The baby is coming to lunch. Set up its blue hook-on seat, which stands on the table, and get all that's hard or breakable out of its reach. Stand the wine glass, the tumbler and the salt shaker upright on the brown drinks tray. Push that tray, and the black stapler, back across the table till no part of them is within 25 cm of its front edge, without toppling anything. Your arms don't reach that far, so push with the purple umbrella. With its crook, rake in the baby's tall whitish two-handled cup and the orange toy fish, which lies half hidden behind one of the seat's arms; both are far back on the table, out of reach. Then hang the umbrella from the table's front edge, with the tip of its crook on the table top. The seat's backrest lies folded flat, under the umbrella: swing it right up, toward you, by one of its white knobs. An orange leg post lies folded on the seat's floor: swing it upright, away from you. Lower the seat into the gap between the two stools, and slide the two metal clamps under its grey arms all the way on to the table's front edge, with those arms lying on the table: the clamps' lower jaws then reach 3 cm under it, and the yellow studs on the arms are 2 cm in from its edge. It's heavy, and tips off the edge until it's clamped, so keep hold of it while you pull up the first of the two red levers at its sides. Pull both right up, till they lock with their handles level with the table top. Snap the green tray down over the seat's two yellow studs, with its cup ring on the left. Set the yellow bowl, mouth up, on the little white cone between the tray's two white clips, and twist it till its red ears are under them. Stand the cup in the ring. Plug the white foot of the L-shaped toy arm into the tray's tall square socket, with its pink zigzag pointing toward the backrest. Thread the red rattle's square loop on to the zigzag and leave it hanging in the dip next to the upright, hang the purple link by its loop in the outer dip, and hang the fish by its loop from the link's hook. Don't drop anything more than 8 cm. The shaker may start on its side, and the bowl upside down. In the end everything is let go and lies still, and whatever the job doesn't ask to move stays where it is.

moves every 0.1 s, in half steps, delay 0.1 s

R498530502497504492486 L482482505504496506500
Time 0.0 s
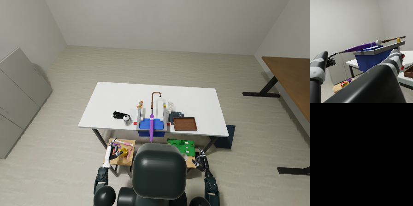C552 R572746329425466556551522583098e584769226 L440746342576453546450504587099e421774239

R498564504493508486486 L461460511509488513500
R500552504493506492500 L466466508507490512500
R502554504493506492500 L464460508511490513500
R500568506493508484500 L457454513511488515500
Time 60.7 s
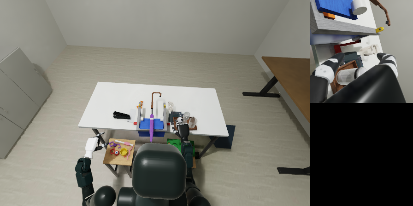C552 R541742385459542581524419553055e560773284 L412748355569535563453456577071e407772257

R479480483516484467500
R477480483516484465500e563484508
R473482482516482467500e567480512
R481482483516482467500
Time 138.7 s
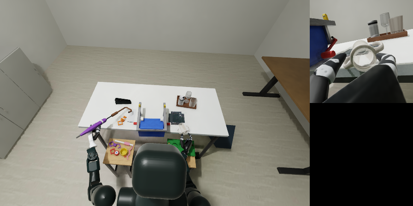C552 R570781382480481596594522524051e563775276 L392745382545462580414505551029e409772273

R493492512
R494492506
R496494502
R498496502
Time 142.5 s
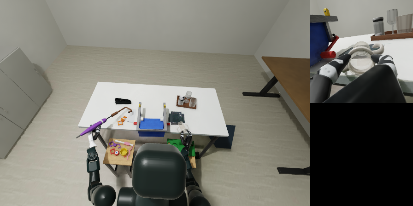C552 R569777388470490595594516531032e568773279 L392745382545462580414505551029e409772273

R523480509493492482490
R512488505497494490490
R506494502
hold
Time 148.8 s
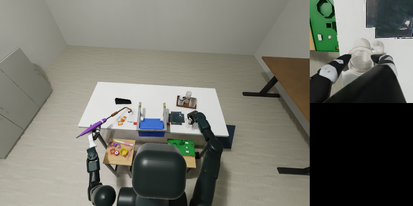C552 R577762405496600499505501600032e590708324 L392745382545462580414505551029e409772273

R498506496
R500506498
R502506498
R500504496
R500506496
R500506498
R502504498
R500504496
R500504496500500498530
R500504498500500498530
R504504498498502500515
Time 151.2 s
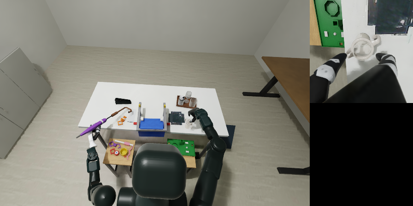C552 R577751404498600498503502600050e592702324 L392745382545462580414505551029e409772273

R500494502
R502494502
R502496502
R502496502
hold
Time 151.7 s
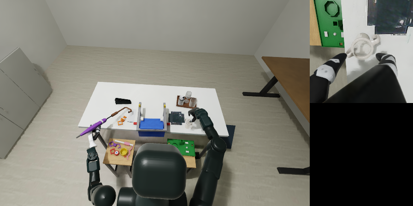C552 R577750404497600498504502600050e592701324 L392745382545462580414505551029e409771273

hold
R500500502500500500481 L491498489499506492490
R500500502500500500481 L481496479499510482490
R498500500500500500493 L468494472498512474490
L462496466500514470490
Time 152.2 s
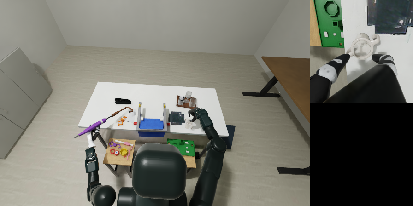C552 R577750404497600498504502600037e592701324 L391743380546456577418513556029e408771272

L468498466500516470490
L472504466500516468490
R475502484498498504500 L482510469498516468490
R452504465499494508500 L488514471498516468490
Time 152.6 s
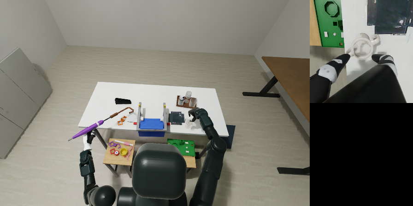C552 R576750404497600498504502600037e593701324 L386741374544445571431530566029e405770269

R464504470498494504500 L493510480499510482490e484492477
R470508466496496502500 L501510484499508486490e484494477
R459502463498498506500 L511512485499510484490
R443500456499492508500 L519514485499514480490
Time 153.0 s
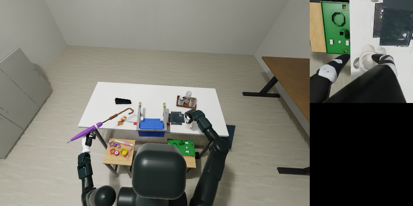C552 R567749399492600498501502600037e596702322 L384742370540438568442540571029e404769265

R462502468498494504500 L515510489499510486490
R462502470498494504500 L519510489499508486490e495498480
R452496465498496506500 L525510486501510480490e492496474
R441494458497492508500 L531514484499514480490
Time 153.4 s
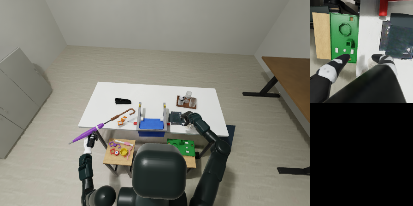C552 R557748392488599497497503600037e598703321 L388744368536433564453546575029e404770263

R460498471498494504500 L519512489499508488490
R458498473498494504500 L523510488499508488490
R446494467499492508500 L531508488499510482490e501500480
R435490462499490510500e490522503 L539510487501512478490e501500478
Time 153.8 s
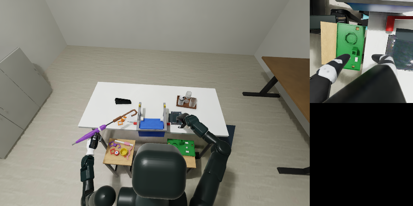C552 R548747386484599496494503600037e598704320 L392745366532429562463551578029e404770260

R450496469498492506500e490524503 L533514490499510486490
R450502469497490508500 L535510490499508486490
R442496466497490510500 L543506487501510480490
R436488464497490512500 L553508486501512478490e513506481
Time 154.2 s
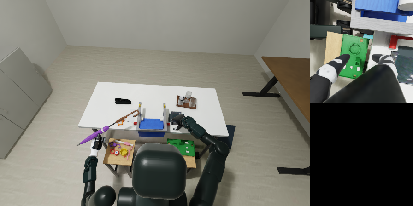C552 R538744380478597494488503599037e597706321 L399746365528425560474554580029e405770257

R452492473499490508500 L538508492499508486490e497498484
R454490475499490508500 L544510491499510486490
R444484470497490510500 L551506489501512482490
R434480466497488514500 L563506488501512478490
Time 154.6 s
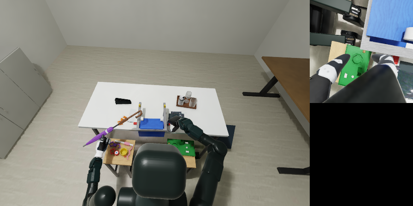C552 R528742375472595491482504598037e594708322 L407747363522422559486557581029e407771255

R450488475499490510500e478518507 L548508491499508484490
R452486477499490510500e478520507 L550508491501510484490e511504489
R442486472497488512500 L559508490501512480490e513504491
R432482468497484514500 L569506489501512480490
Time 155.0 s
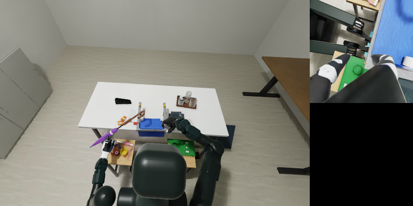C552 R518737371464593488475503597037e591710324 L417748362516419557499557582029e413774254

R450488477499488510500 L550504491499510486490
R455486481499488512500 L551504491501510482490
R449480479499484518500 L563506488501510478490
R444478478499482520500 L575506487500512476490
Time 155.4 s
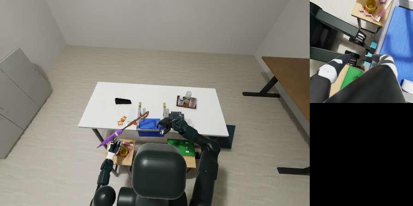C552 R508733366457589484467501594037e587712325 L428749361511418556511557582029e417776253

R450486477497480520500 L581506485500514474490e542512493
R457486481497480522500 L577506485502514474490e542510495
R463490486495482520500 L575506485502514476490
R469492488495482520500 L575510485500514474490
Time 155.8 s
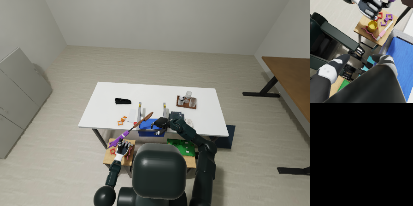C552 R499729362447581476454496589037e583716326 L442750358502416554527553581029e426778252

R473492490495480522500 L575514483500516472490
R480494493497484520500e482534497 L563516484498514476490
R484492497495482522500e480532497 L561520480498514474490
R482488493494476526500 L564522474500518468490
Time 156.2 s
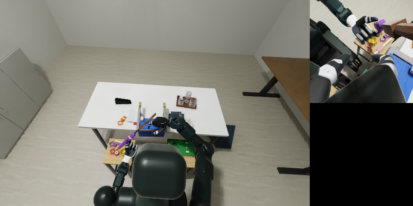C552 R495725361439572467444490582037e580720326 L454752355493416554542546578029e435780251

R488496497495486516500 L549518483499514478490
R490482501497486518500 L533516486499510486490
R492462501498476526500 L523514482501508484490
R494456506498478526500 L515512489499506488490
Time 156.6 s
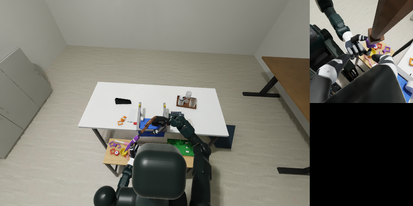C552 R493721360434561457436483575037e577723326 L463755352485418555555539574029e440780250

R493460509497482520500 L510508493498504494490e490500499
R492462505499484516500 L504502496e484500501
R492472503501490510500 L504500498
R494476502501494508500
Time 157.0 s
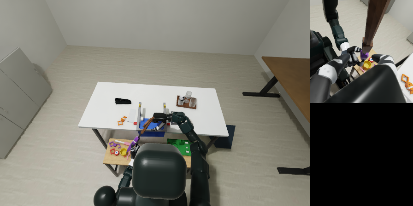C552 R493714362431551448430475567037e572721328 L464757351483419556558538572029e440780249

R496480500500494506500
R496482502500494504500
R496484500500494504500
R496482500502494504500
